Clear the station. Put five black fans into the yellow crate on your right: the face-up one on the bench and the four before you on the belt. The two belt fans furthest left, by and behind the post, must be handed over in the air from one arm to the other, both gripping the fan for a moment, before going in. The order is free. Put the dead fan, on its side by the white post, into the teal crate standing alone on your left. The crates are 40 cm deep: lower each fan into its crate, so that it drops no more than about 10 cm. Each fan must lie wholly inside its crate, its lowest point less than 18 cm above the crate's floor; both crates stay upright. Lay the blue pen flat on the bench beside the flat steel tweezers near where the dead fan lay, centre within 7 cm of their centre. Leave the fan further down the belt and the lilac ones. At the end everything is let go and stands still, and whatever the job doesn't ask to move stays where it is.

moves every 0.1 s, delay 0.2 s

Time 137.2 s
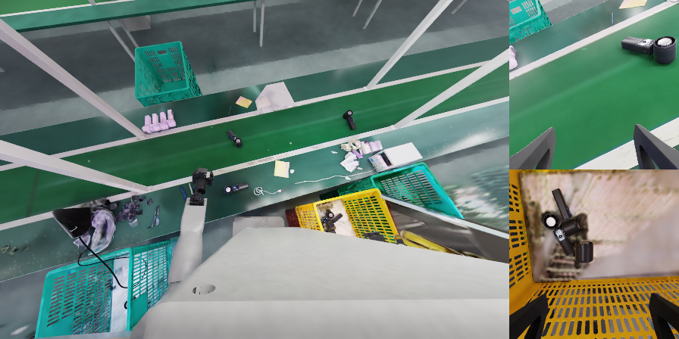C571 R655711219522598502517499401079e573624144 L429699323497538592596527492061e447640172 E500571

R498499501
R499499501
R500498501
R500498501
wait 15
B501500506
B504502512
B506505517
B508507519
B509508519
B509509519
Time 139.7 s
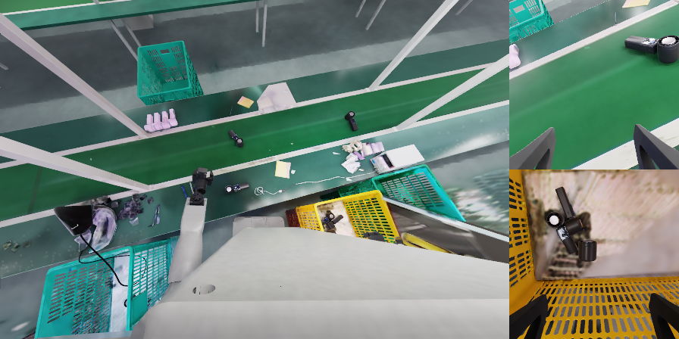C570 R654712222521598503518499402079e573624145 L426699323496538592596527493061e446640172 E500571

B509509519
B510509519
B510510519
B510510519
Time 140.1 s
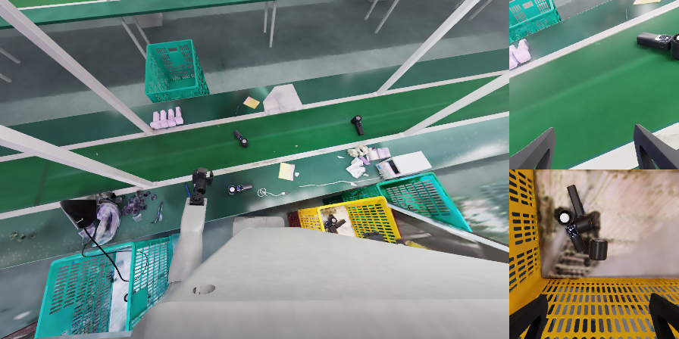C571 R656715223521598503518499402079e574627147 L429702325497538593596527492061e448643175 E500571

B510510519
B510510519
B510509519
B510509519
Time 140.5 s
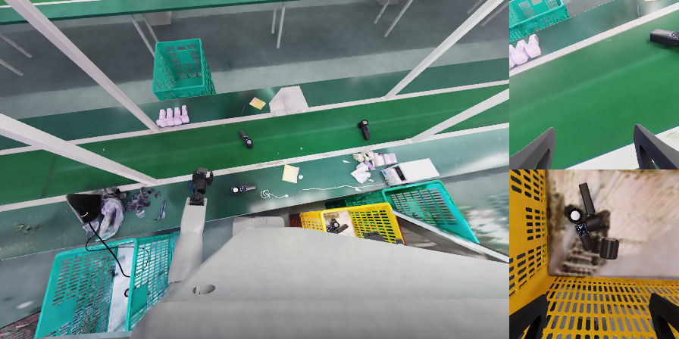C571 R654713224521598503517499402079e572625148 L427701327497538593596527492061e446641176 E500571

B510509519
B510510519
B510510519
B510510519
